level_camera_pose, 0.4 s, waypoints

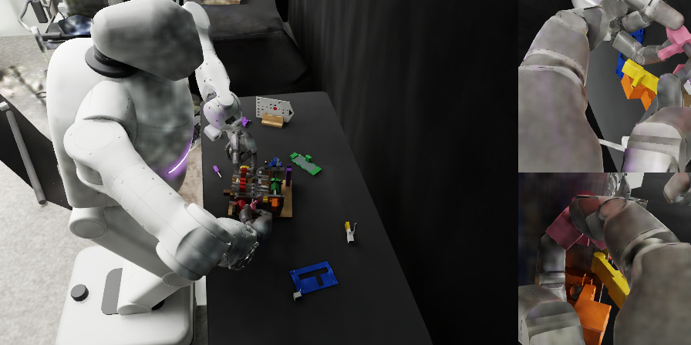R -18 967 751, -25 40 88, -81 -58 4, 13, tips -42 -84 194, -41 -103 194, -24 -78 97, -5 -82 91, 16 -87 80. L -56 880 828, -16 42 -90, 52 80 28, 48, tips -50 67 199, -48 124 199, -25 77 99, -5 79 94, 14 83 85. Camera 1058, 0 73 69, 100 0 0
R495742438475540588419442504013t500500500i500500500m500500500r500500500l500500500 L486720457484542410552580528048t500500500i500500500m500500500r500500500l500500500

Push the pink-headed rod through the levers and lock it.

R496742439475540588419441504000 L486720457484542410553580528049i500499500
